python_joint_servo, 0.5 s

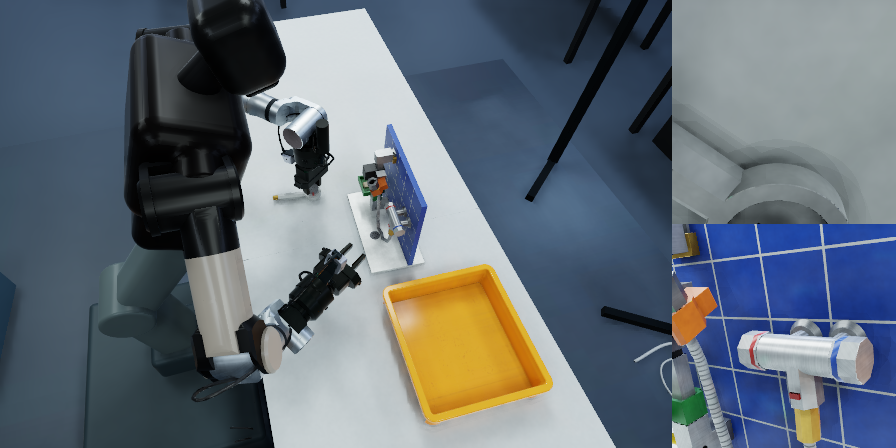R joints -16 -50 61 -89 127 57 76, 291 -148 149, 83 55 8, 55 -82 -13, 30. L joints -29 40 -33 -111 33 90 -83, 253 181 46, 0 0 -100, 85 52 0, 37. Camera 92 -727 1114, 15 57 -81, 97 -26 0
right.servo_j([-0.281, -0.866, 1.061, -1.549, 2.210, 0.990, 1.333])
right.gripper.move(0.030)
left.servo_j([-0.508, 0.694, -0.584, -1.940, 0.576, 1.576, -1.442])
left.gripper.move(0.037)

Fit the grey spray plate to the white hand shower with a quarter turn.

left.servo_j([-0.506, 0.695, -0.584, -1.920, 0.583, 1.553, -1.431])
left.gripper.move(0.000)
